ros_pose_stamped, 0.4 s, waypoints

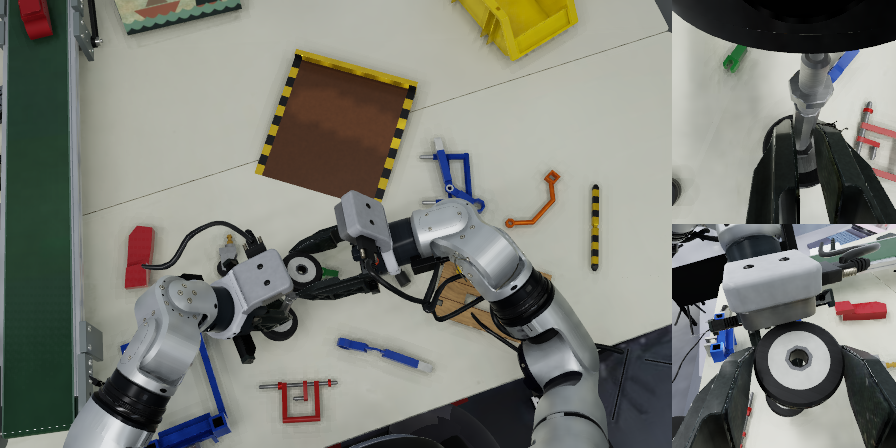R 302 -3 161, 11 97 -23, 96 -16 -22, 48. L 285 32 85, -5 -61 -79, -99 -9 13, 10. Camera 78 37 947, 32 -11 -94, -33 -94 0
right_pose: {position: {x: 0.3024, y: -0.0028, z: 0.1610}, orientation: {x: -0.641, y: -0.451, z: -0.413, w: 0.463}}
right_gripper: {position: 0.0477}
left_pose: {position: {x: 0.2846, y: 0.0320, z: 0.0849}, orientation: {x: 0.711, y: -0.623, z: 0.193, w: 0.263}}
left_gripper: {position: 0.0100}

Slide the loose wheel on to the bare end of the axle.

right_pose: {position: {x: 0.3027, y: 0.0010, z: 0.1635}, orientation: {x: -0.637, y: -0.458, z: -0.416, w: 0.460}}
right_gripper: {position: 0.0042}
left_pose: {position: {x: 0.2911, y: 0.0330, z: 0.0917}, orientation: {x: 0.710, y: -0.623, z: 0.206, w: 0.257}}
left_gripper: {position: 0.0000}
